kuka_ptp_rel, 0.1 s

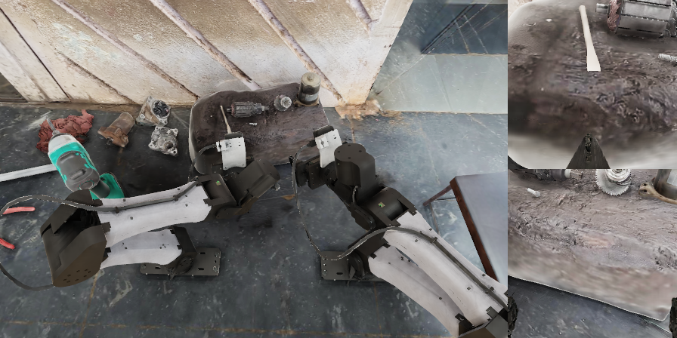R joints 35 36 25 -17 6 3, 235 -87 181, 78 42 -46, 47 -88 0, 93. L joints -58 61 31 -22 -58 -49, 245 103 153, 89 16 -43, 18 -98 2, 0. Camera -164 30 842, 47 2 -88, 3 -100 -1

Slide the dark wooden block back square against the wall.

R: GRIP(94.0)
L: PTP_REL {A1 -0.38, A2 1.64, A3 -1.37, A4 1.82, A5 -1.70, A6 -1.09}
